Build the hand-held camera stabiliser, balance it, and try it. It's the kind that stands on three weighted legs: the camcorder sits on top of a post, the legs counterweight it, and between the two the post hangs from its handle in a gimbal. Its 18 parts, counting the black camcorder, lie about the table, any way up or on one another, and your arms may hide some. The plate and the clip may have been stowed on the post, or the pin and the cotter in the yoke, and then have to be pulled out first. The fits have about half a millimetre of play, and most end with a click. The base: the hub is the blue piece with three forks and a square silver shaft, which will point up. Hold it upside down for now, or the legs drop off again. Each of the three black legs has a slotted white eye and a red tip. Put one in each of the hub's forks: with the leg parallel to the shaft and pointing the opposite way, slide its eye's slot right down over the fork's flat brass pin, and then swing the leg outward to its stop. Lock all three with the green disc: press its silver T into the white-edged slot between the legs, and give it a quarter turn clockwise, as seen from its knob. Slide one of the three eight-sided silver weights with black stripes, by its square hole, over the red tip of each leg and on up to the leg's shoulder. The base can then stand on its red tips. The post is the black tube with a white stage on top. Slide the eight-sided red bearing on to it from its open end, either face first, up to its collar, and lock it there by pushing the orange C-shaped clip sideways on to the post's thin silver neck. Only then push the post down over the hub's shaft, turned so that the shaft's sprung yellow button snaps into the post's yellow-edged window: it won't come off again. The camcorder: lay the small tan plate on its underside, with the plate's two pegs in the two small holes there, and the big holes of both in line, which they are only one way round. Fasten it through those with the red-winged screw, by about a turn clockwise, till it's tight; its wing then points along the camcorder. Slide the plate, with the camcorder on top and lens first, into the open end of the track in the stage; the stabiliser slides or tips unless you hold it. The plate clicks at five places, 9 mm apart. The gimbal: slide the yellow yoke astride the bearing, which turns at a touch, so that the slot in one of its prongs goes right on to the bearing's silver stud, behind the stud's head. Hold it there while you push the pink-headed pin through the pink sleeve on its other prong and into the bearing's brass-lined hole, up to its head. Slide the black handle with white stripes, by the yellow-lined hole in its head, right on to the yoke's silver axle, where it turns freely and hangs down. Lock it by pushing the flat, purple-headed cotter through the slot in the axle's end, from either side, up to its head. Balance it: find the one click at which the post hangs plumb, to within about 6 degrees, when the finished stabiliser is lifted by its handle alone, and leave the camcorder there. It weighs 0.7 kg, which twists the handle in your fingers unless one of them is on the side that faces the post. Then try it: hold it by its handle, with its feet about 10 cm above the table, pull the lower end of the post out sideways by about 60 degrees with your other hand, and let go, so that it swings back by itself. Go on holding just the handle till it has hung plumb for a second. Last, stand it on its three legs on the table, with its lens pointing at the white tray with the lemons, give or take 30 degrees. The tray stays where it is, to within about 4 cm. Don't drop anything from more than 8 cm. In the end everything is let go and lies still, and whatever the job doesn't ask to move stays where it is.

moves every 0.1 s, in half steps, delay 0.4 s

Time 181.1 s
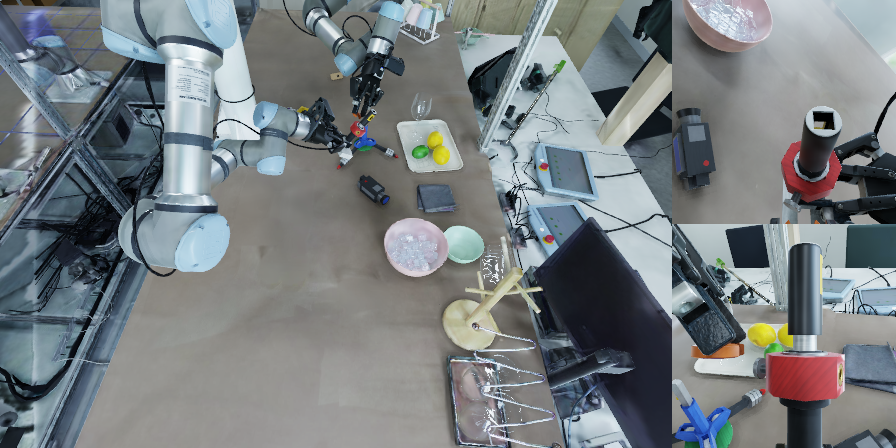C555 R512697474576557530529512405027 L521678484468572438425441470033

L500500496
hold
hold
hold
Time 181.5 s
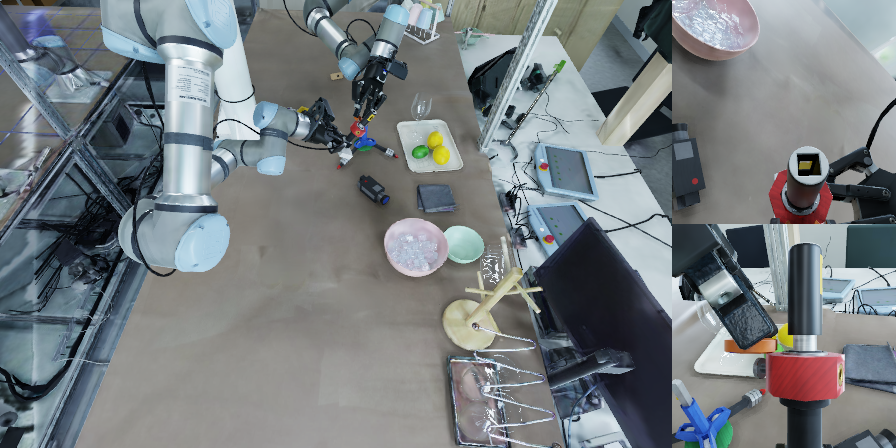C555 R512697474576557530529512405027 L522678480467571438424441473033

hold
L500500498
L502500496498498500490
L504500494
